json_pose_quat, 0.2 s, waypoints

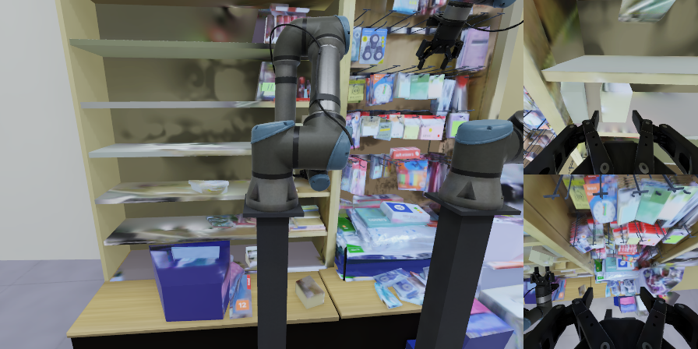R 371 -352 1025, 48 1 -88, 0 -100 0, 88. L 503 107 723, 93 4 36, -4 100 -2, 67. Camera -716 333 887, 97 -2 -25, -2 -100 0
{"right": {"position": [0.371, -0.352, 1.025], "rotation": [0.003, -0.968, -0.002, -0.250], "gripper": 0.088}, "left": {"position": [0.503, 0.107, 0.723], "rotation": [0.823, -0.017, 0.567, 0.011], "gripper": 0.067}}

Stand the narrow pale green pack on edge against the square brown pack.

{"left": {"position": [0.505, 0.107, 0.727], "rotation": [0.821, -0.020, 0.571, 0.005], "gripper": 0.024}}
